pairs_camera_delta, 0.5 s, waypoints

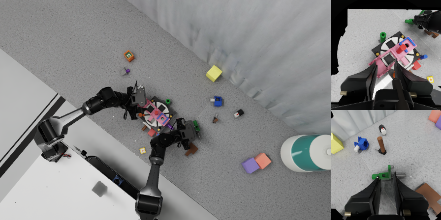R 132 95 1461, 70 -18 69, 27 96 -3, 24. L -102 -23 1403, 55 8 83, 16 97 -20, 37. Camera 1503, 1 -16 -99

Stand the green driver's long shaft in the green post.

R: position x=+11 y=-2 z=-20 rotation rx=+0.1 ry=+4.8 rz=-1.9 grip=-1 | L: position x=+3 y=-7 z=+3 rotation rx=+2.5 ry=+0.0 rz=+0.0 grip=+1
